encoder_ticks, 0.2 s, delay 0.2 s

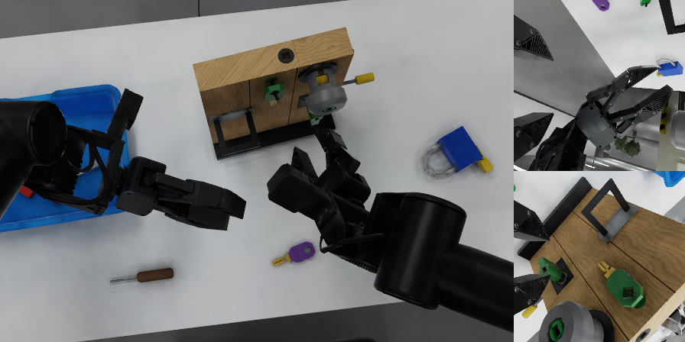R joints -31 -35 63 -111 -36 57 -36, 484 -77 196, 75 11 -65, 54 -67 52, 40. L joints -72 31 -99 -51 107 72 -51, 372 58 275, -34 -87 -35, 7 -39 92, 61. Camera 233 38 1178, 22 -2 -98, -11 -99 0
1698,1655,2760,784,1639,2697,1643,40,1224,2398,921,1472,3267,2867,1470,61

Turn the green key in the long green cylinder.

1589,1666,2872,727,1708,2864,1718,40,1224,2398,921,1472,3267,2867,1470,62
